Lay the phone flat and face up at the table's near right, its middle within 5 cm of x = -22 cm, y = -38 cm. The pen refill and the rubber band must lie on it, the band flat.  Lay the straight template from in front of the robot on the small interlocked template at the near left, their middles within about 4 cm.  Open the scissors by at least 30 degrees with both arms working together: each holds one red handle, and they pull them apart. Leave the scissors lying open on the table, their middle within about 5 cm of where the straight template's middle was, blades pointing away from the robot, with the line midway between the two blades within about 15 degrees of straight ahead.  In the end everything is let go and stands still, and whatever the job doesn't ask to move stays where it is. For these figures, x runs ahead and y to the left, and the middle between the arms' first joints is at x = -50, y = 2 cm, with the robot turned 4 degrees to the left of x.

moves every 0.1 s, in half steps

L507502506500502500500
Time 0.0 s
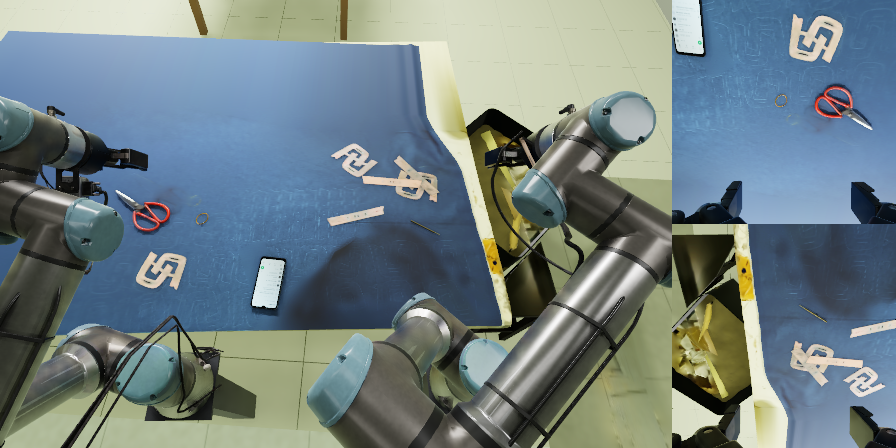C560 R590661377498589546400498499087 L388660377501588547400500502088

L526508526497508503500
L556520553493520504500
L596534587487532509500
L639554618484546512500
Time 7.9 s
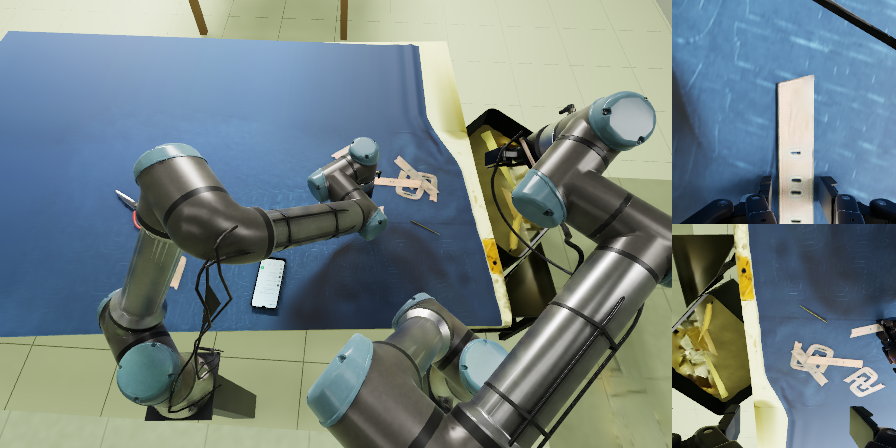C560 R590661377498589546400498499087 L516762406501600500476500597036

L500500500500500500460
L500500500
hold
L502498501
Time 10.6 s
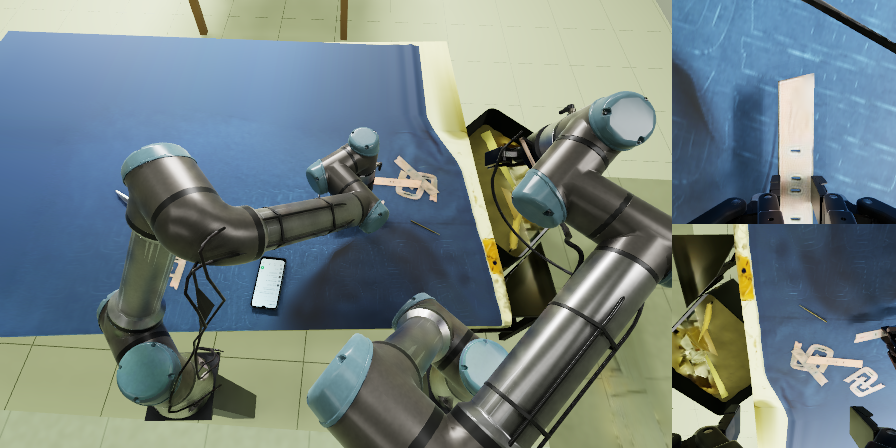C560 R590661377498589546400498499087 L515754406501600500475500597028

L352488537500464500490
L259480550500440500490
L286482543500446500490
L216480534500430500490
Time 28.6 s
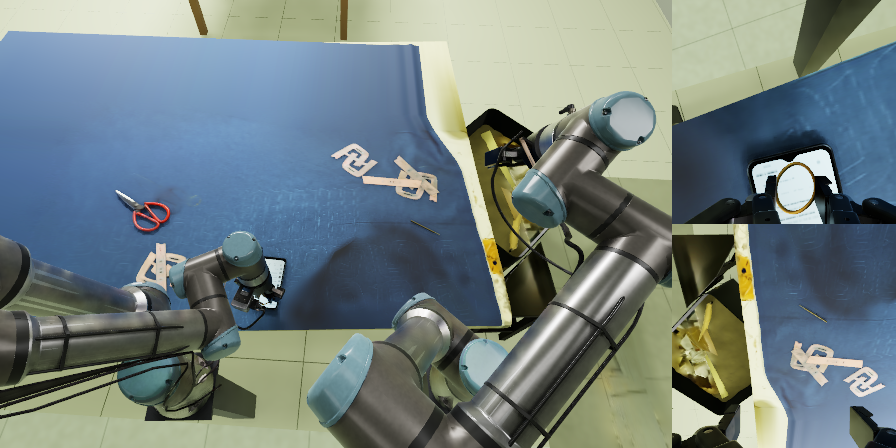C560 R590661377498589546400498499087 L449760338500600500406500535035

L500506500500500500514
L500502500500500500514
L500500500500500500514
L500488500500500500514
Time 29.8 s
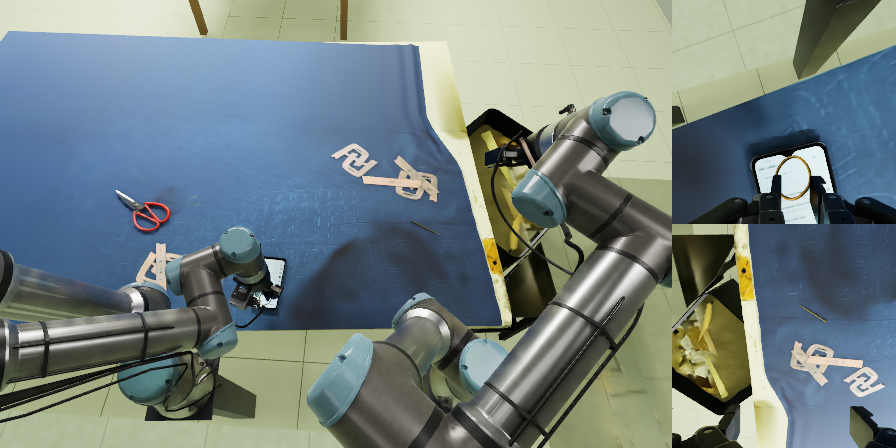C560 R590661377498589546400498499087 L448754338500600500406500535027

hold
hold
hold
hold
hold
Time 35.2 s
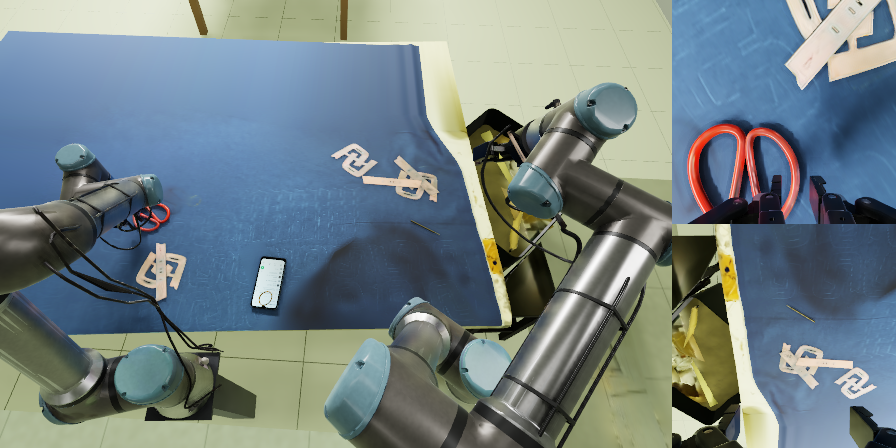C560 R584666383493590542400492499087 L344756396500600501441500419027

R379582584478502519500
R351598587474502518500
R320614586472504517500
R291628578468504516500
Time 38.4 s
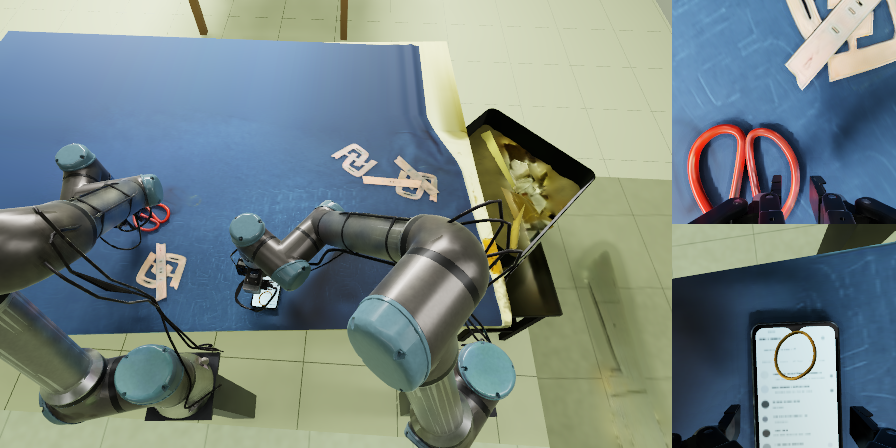C560 R450759349500600500401500516087 L344756396500600501441500419027

hold
hold
R501498502
R501498502
R501498502
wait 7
R494506500500496500500
R490512499500492500500
R491520502500492500500
R491526502500494500500
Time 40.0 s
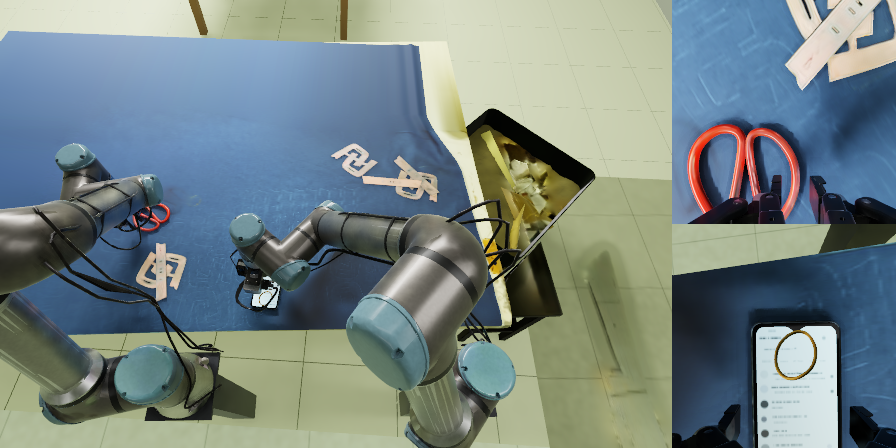C560 R450760349500600499401500514087 L344756396500600501441500419027

R494526500
R496526501
R498524499
R498522499
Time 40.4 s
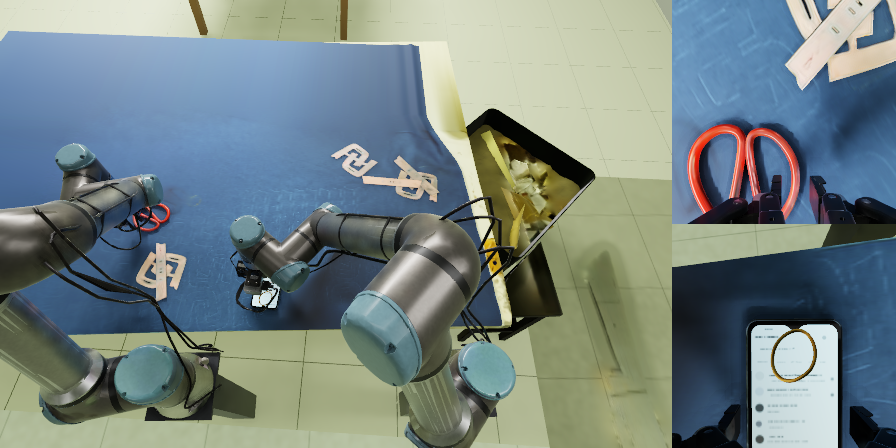C560 R450763349500600500401500513087 L344756396500600501441500419027

R501518498
R501514498
R501510498501498498460
R501508498501498498460
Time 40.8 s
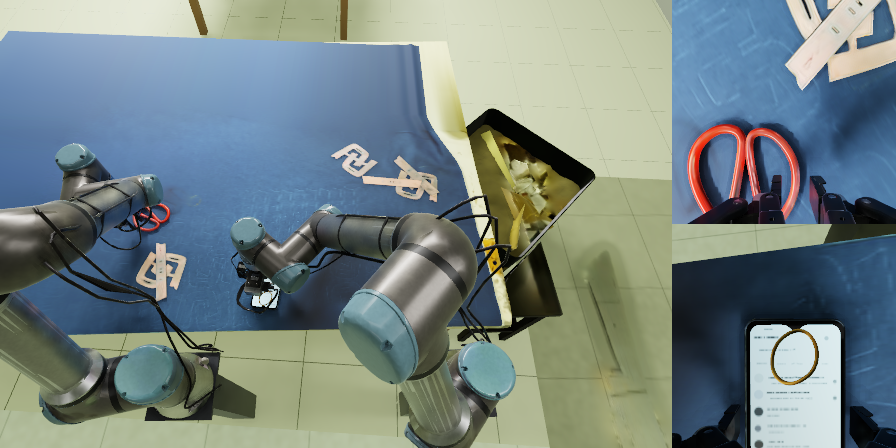C560 R450764349500600500401500512087 L344756396500600501441500419027

R498506499501500498460
R500504500
R498502499500500500460
R500502500500500500460
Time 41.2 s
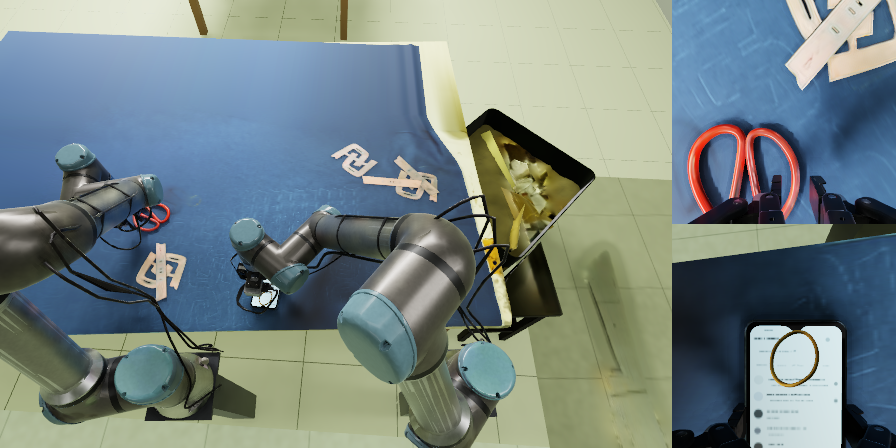C560 R449765349501600500401501512078 L344756396500600501441500419027

R500502500500500500460
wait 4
R501492498
R501484498
R501470498
R500458500
R499452502
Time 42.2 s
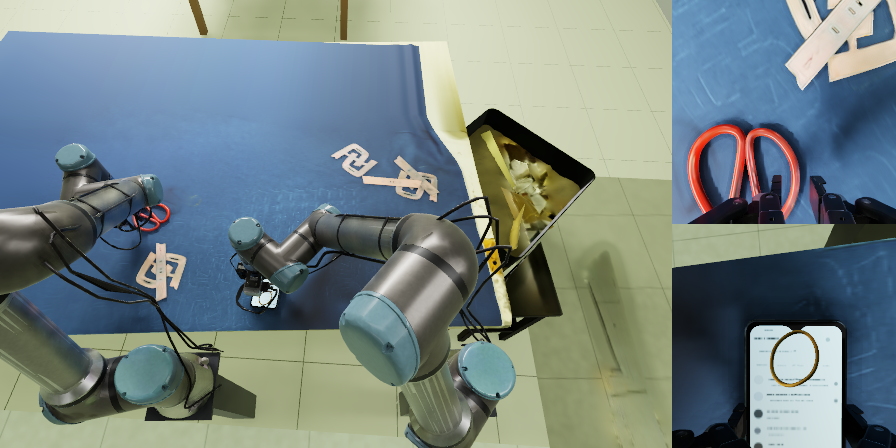C560 R450763349501600500401501512078 L344756396500600501441500419027

R499452502
R499464502
R499474502
R499482502
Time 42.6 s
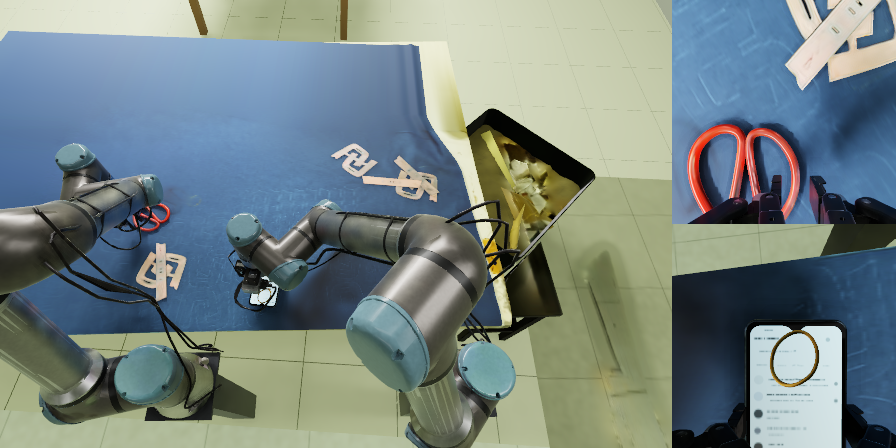C560 R450759349501600500401501512078 L344756396500600501441500419027

R499488502
R499490502
R499492502
R499496502
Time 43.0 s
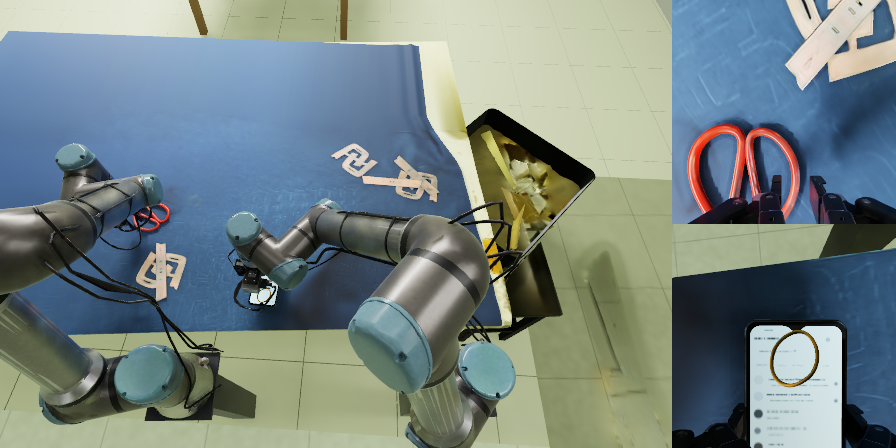C560 R450758349501600500401501512078 L344756396500600501441500419027

hold
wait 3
R505500505
R523498521
R553492546
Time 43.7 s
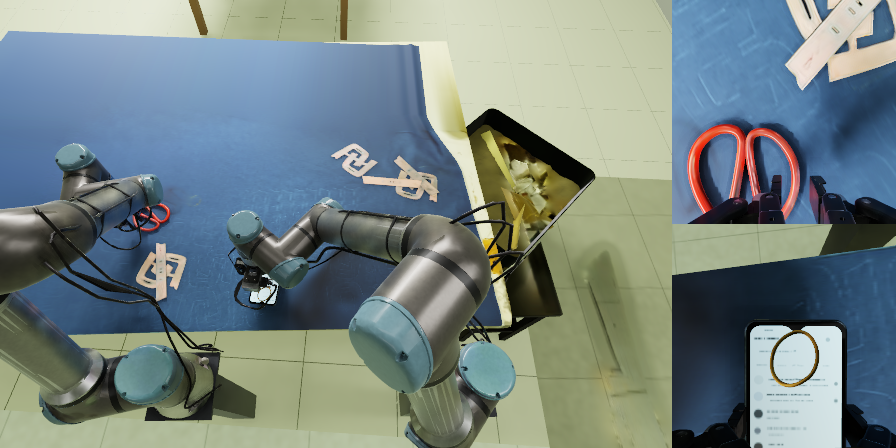C560 R450757350501600500401501512078 L344756396500600501441500419027

R594488572
R634482598
R677478617500498500490
R717476628
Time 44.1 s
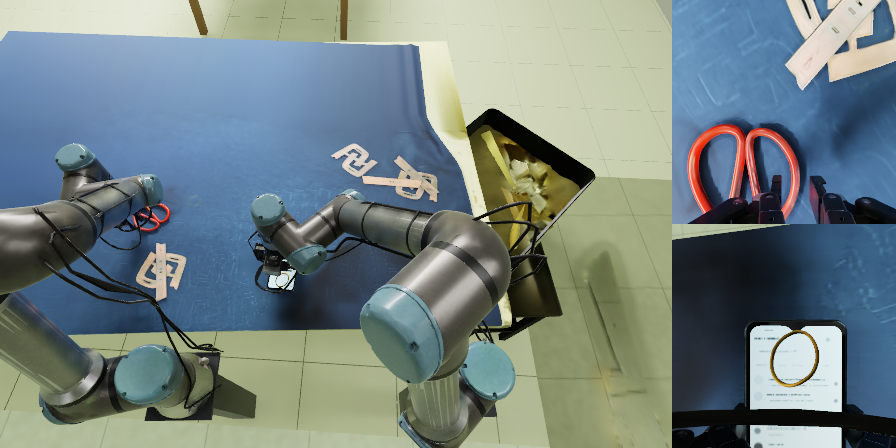C560 R462756359500600500401500512078 L344756396500600501441500419027

R678482598
R704482593
R732482584498498499490
R690486562
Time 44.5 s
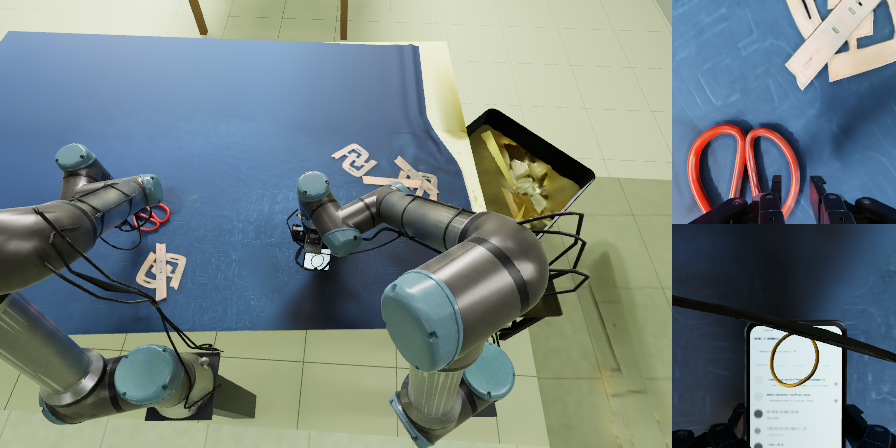C560 R486753372500600500401500511078 L344756396500600501441500419027

R723488555500496500490
R749490539
R703494524
R728496510
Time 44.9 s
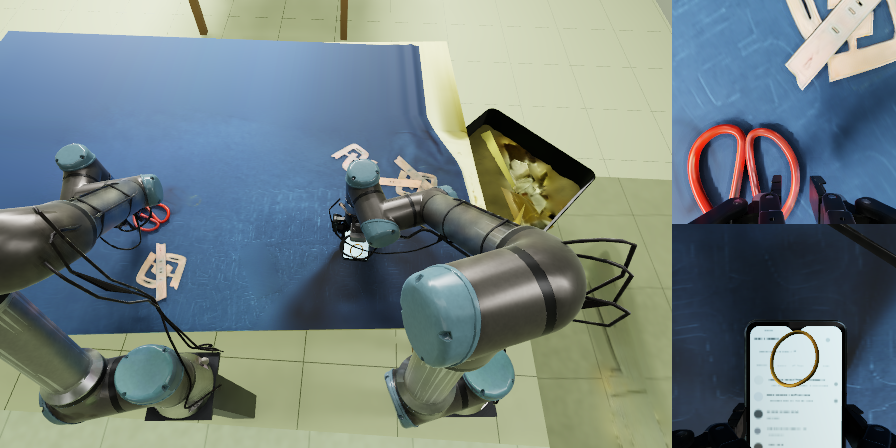C560 R517751380500600500400500510078 L344756396500600501441500419027

R744498488
R767504466498498499490
R712504464
R711510443
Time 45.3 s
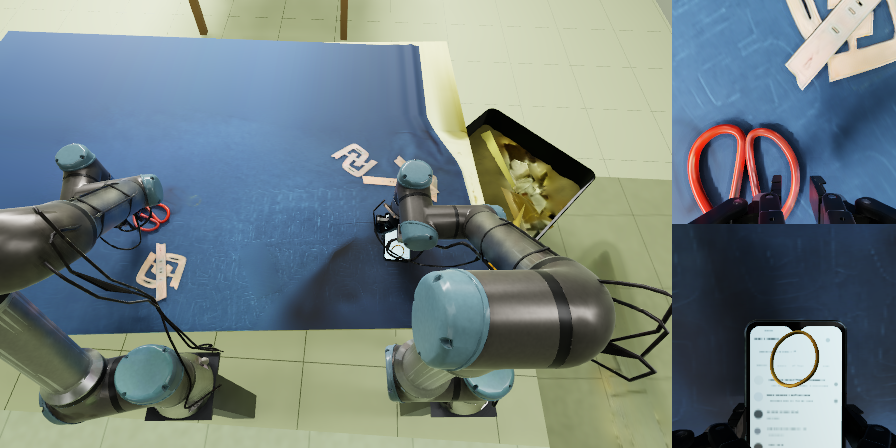C560 R546751378500600500400500509078 L344756396500600501441500419027

R702514424500496500490
R704520404
R696526387
R676532379
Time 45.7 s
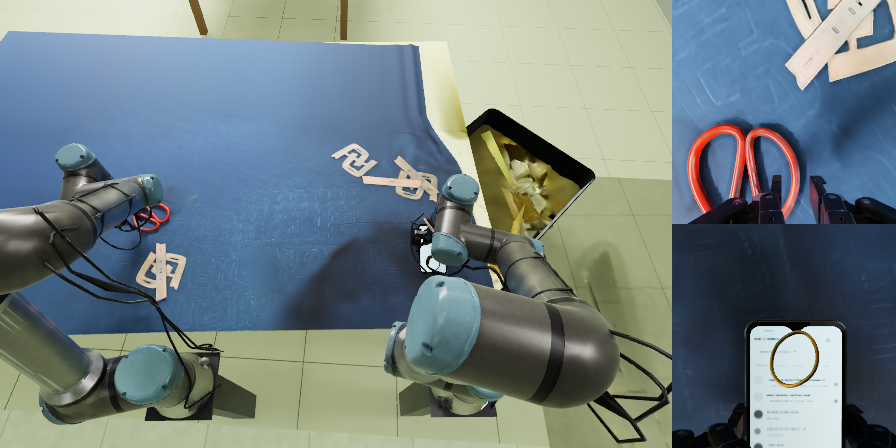C560 R570753368500600500400500508078 L344756396500600501441500419027

R649534376500496500490
R623536383
R597534392
R572532406
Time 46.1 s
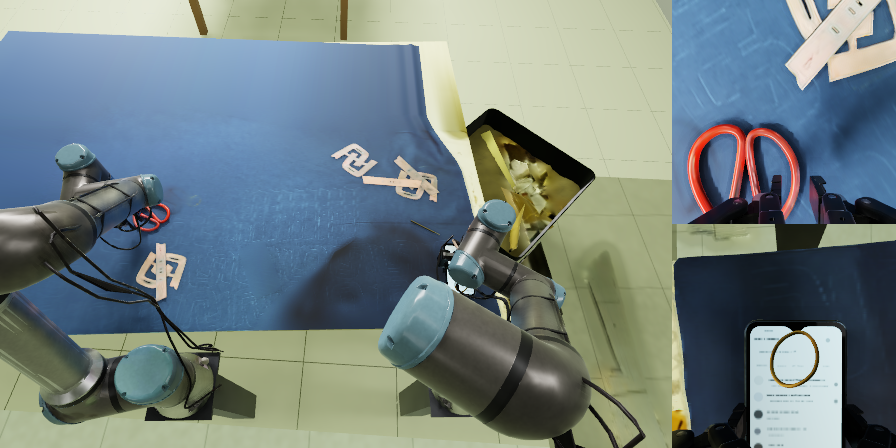C560 R587756354500600500400500507078 L344756396500600501441500419027

R553528423
R534522445
R521514464
R510508480
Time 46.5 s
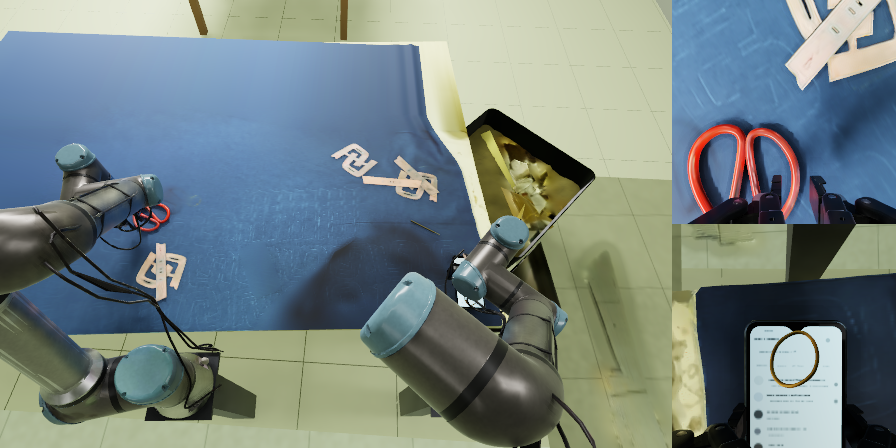C560 R592759347500600500400500506078 L344756396500600501441500419027

R505506489
R502504494
R499502496
hold
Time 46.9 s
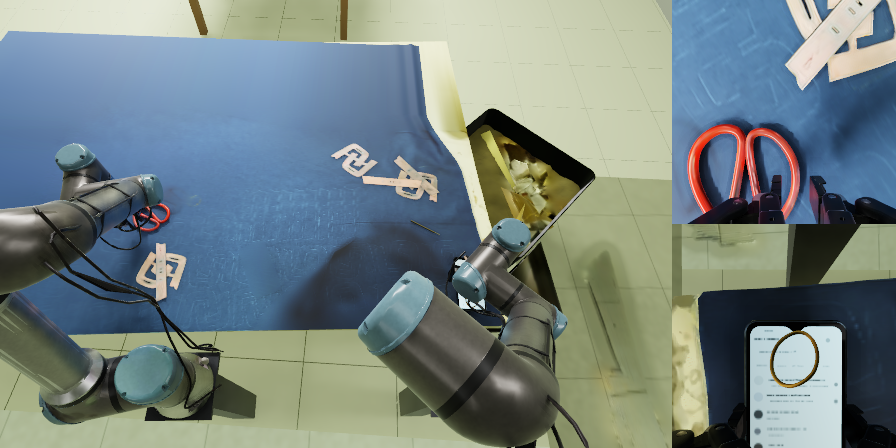C560 R592759346500600500400500506078 L344756396500600501441500419027

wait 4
R500512500
R499522502
R499522502
R499524502
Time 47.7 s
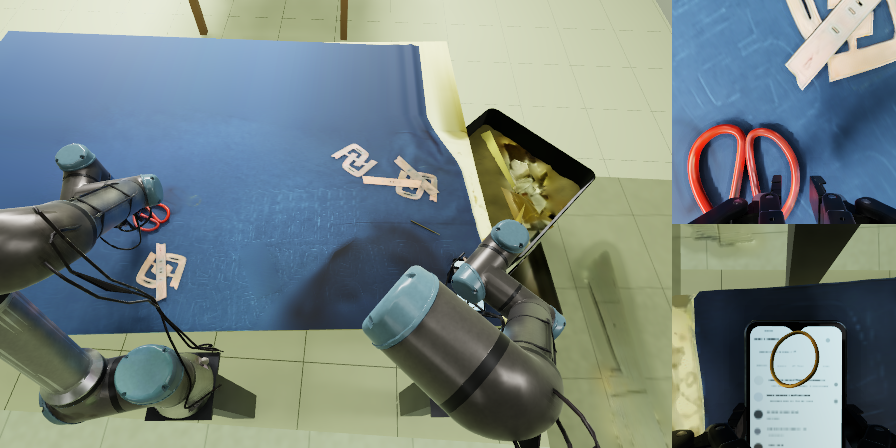C560 R592761346500600500400500506078 L344756396500600501441500419027

R500524500
R500522500
R500518500
R502512501500500500514
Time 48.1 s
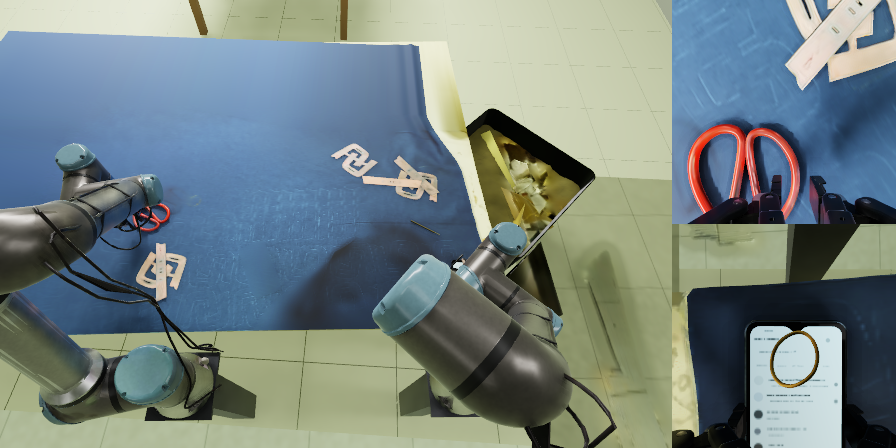C560 R592764346500600500400500506078 L344756396500600501441500419027

R502508501500500500510
R502504501500500500510
R502500501500500500510
R502486501500500500510
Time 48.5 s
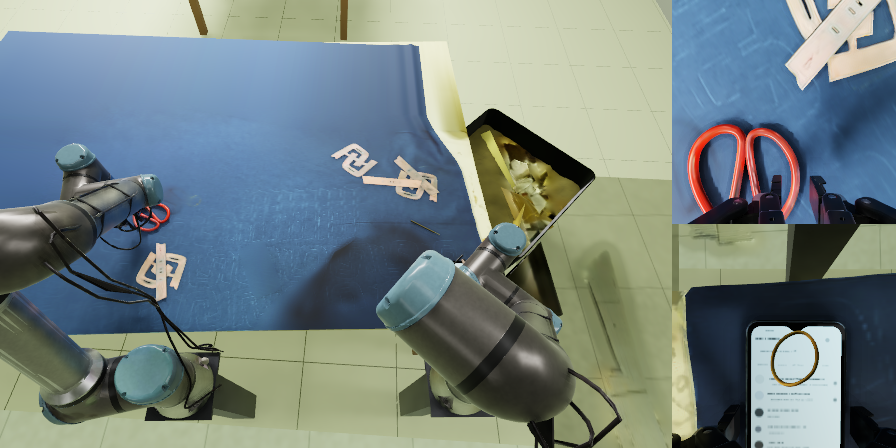C560 R592765346500600500400500506088 L344756396500600501441500419027

R500474500
R500458500
R501448502
R501446502500500500460
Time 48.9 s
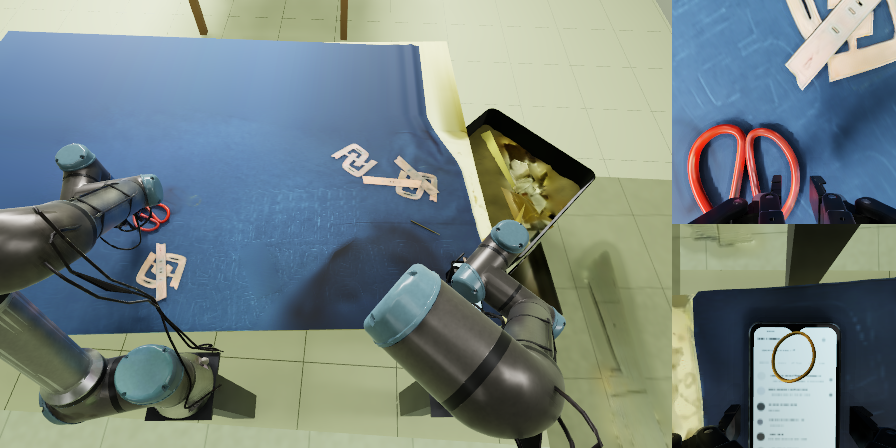C560 R592761346500600500400500506087 L344756396500600501441500419027

R500448500500500500460
R500462500500500500460
R500474500
R500486500500500500460
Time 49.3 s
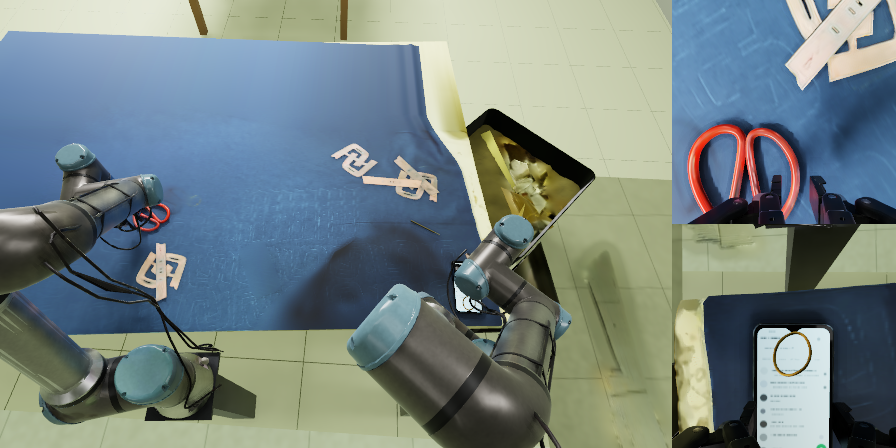C560 R592756346500600500400500506057 L344756396500600501441500419027

R500492500500500500472
R499496502500500500486
R501498502500500500489
R501500502500500500494
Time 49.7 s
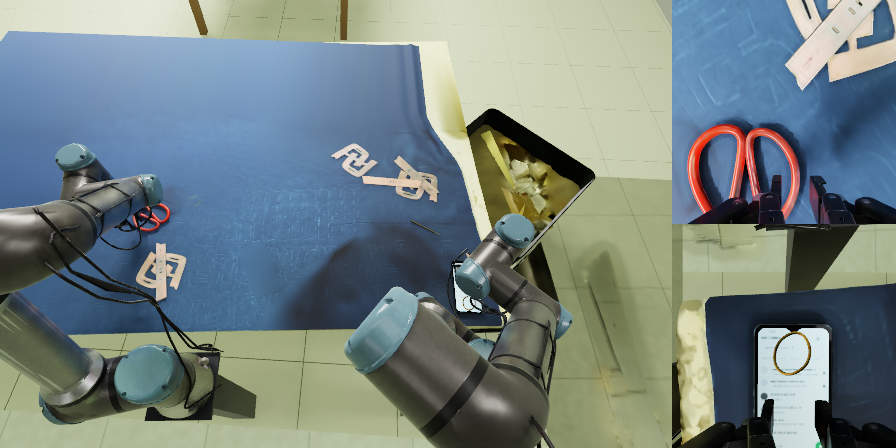C560 R592755346500600500400500506036 L344756396500600501441500419027

R500500500
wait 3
R499498510500492500500
R498490537500474500500
R492482581500446500500
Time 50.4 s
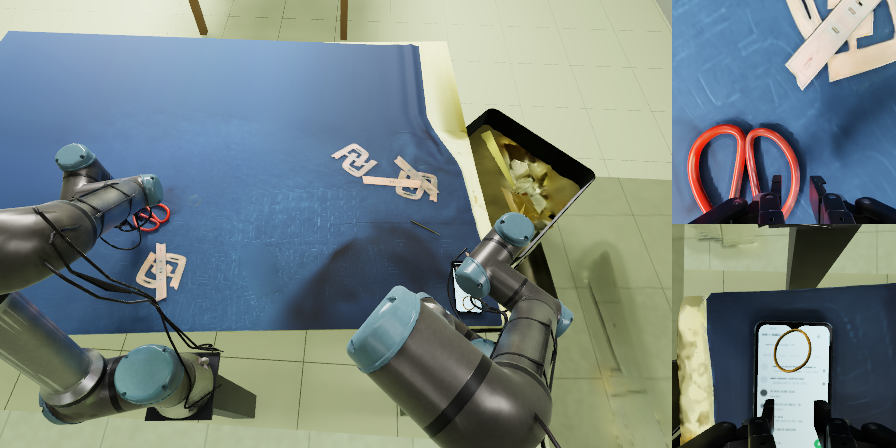C560 R592755347500600500400500502036 L344756396500600501441500419027

R478478631501416498500
R456484677501390498500
R426498712501372498500
R395516730500364500500
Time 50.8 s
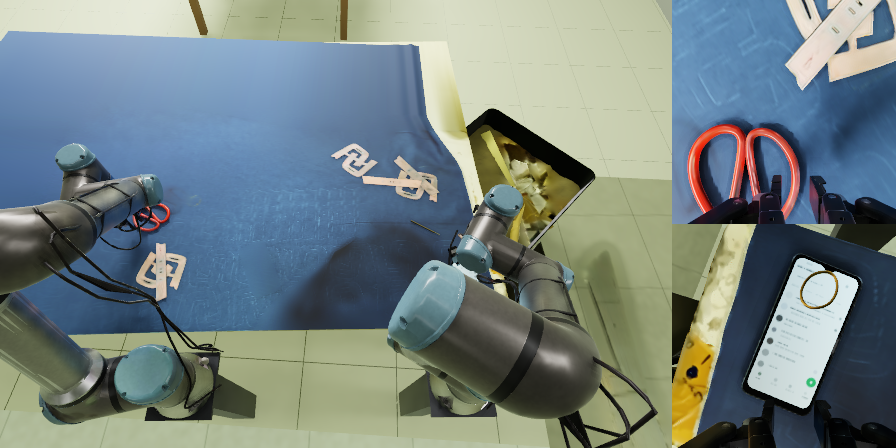C560 R589752362500600500405500469036 L344756396500600501441500419027

R408520680500394500500
R390534668500400500500
R389540643500412500500
R401538615500428500500
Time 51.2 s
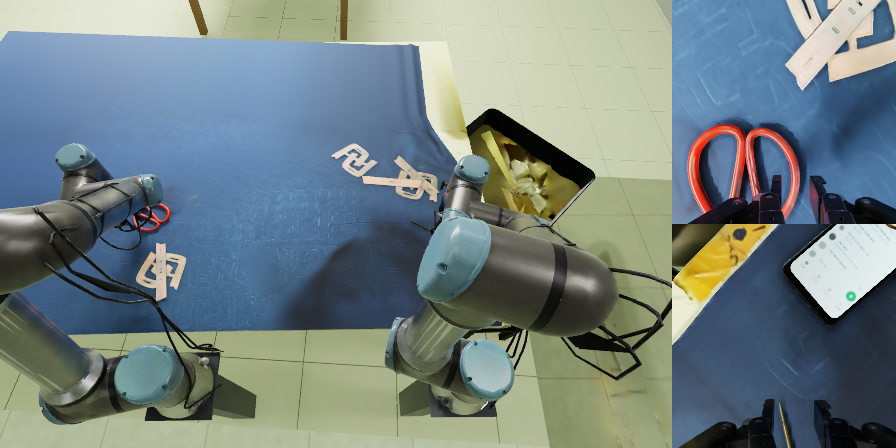C560 R576756387500600500433500426036 L344756396500600501441500419027

R425530581500448500500
R453520549500468500500
R474512526500484500500
R488506513500492500500
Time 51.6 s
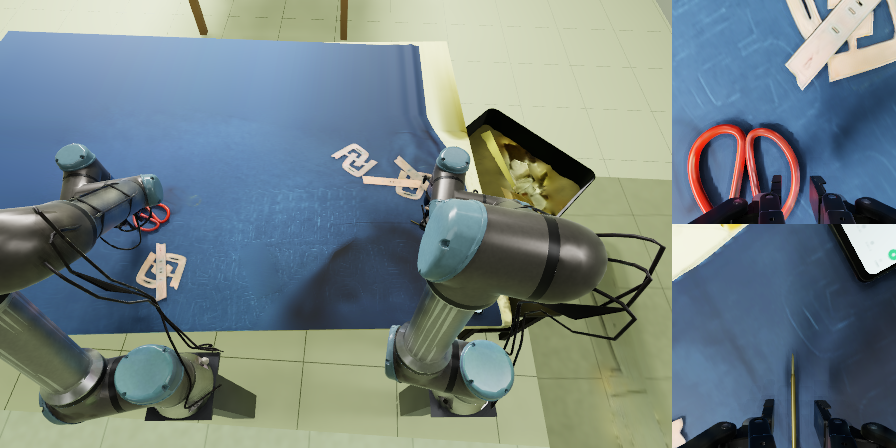C560 R569759395500600500446500416036 L344756396500600501441500419027

R494502507
R497500503
hold
hold
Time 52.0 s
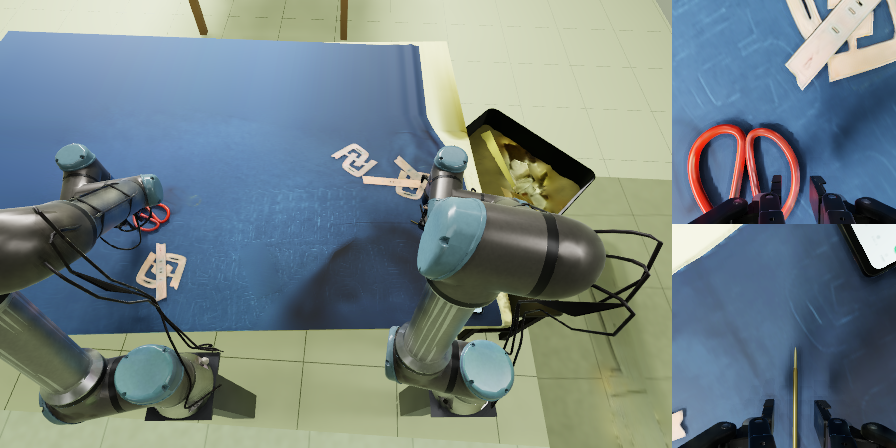C560 R568759396500600500447500415036 L344756396500600501441500419027

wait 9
R498510499
R496518499
R496520499
R496524499
R496524499
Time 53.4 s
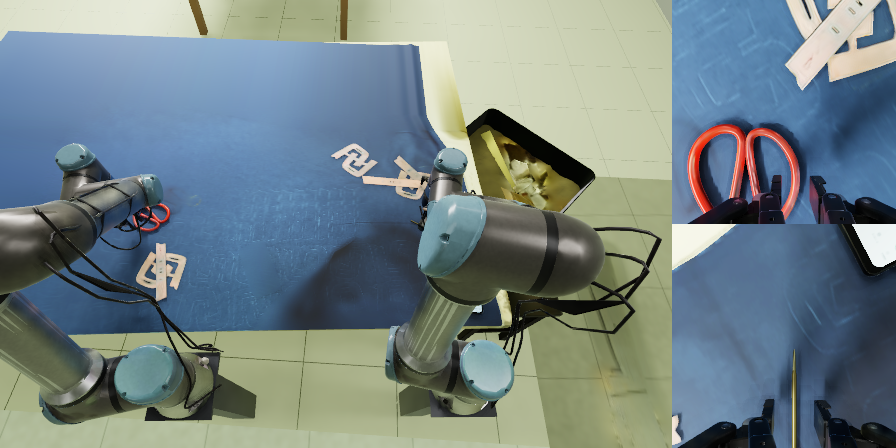C560 R568760395501600500447500415036 L344756396500600501441500419027

R498522499
R498518499
R498514501
R498510501
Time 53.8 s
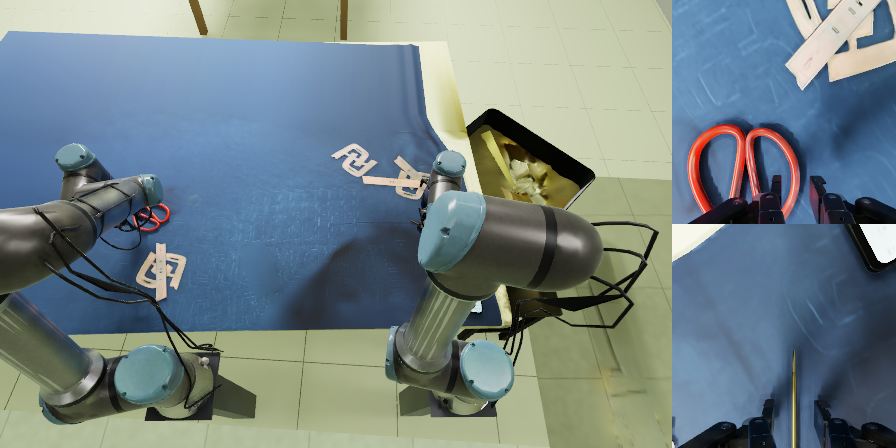C560 R568763395501600500447500415036 L344756396500600501441500419027

R498506501500500500464
R498504499500500500464
R498504499500500500464
hold
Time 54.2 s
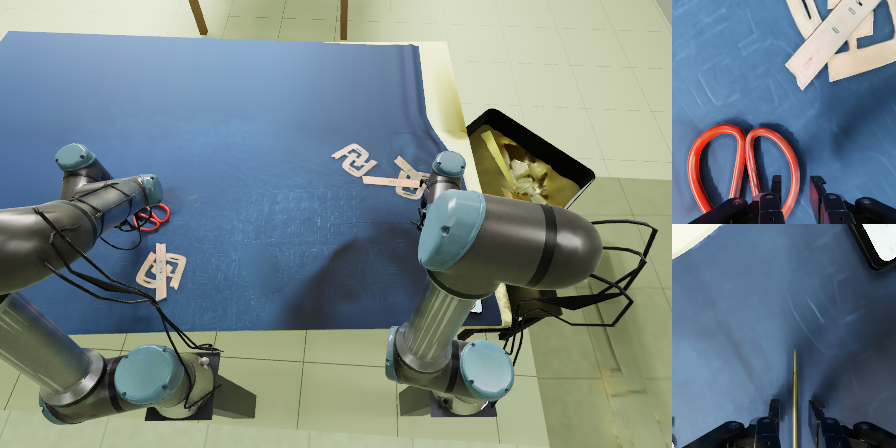C560 R568763396501600500447501415020 L344756396500600501441500419027

R498502499500500500473
R501498498500500500487
R502494501
R502494501
